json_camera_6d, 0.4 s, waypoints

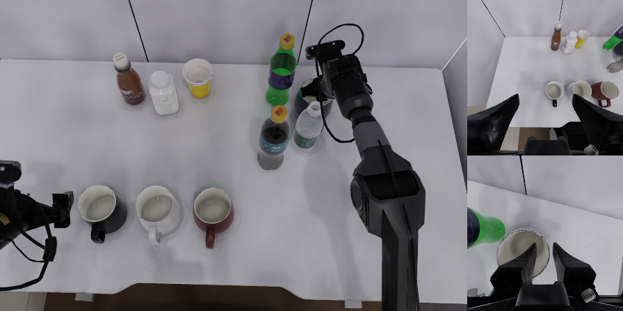R 229 -156 1013, 11 0 99, 97 -21 -11, 29. L -330 71 715, 1 -22 97, 100 2 -1, 99. Camera 947, 0 -40 -92
{"right": {"position": [0.229, -0.156, 1.013], "rotation": [-0.207, -0.978, 0.027, 0.972, -0.208, -0.111], "gripper": 0.029}, "left": {"position": [-0.330, 0.071, 0.715], "rotation": [0.018, -0.975, -0.223, 1.000, 0.020, -0.008], "gripper": 0.099}}

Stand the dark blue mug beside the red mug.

{"right": {"position": [0.233, -0.152, 1.022], "rotation": [-0.202, -0.979, 0.038, 0.971, -0.205, -0.120], "gripper": 0.000}, "left": {"position": [-0.330, 0.071, 0.715], "rotation": [0.010, -0.977, -0.212, 1.000, 0.012, -0.005], "gripper": 0.100}}
